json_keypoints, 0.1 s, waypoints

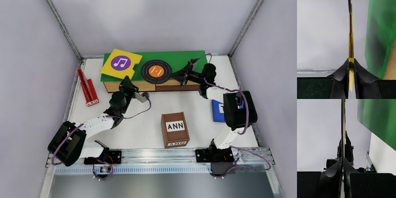R 385 -84 235, 42 91 0, -1 0 -100, 3. L 366 157 235, 95 -32 -1, 0 1 -100, 8. Camera -178 35 956, 50 1 -87, -1 -100 -2
{"right": {"points": [333.7, -192.9, 234.7, 384.6, -84.2, 245.8, 384.4, -84.1, 223.3]}, "left": {"points": [251.8, 195.3, 236.0, 365.5, 157.1, 221.1, 365.6, 156.7, 248.6]}}

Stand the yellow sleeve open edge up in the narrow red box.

{"right": {"points": [339.6, -183.6, 236.0, 382.6, -71.5, 244.9, 382.5, -71.7, 224.9]}, "left": {"points": [252.2, 195.9, 236.9, 365.7, 157.3, 225.8, 365.7, 156.8, 245.8]}}
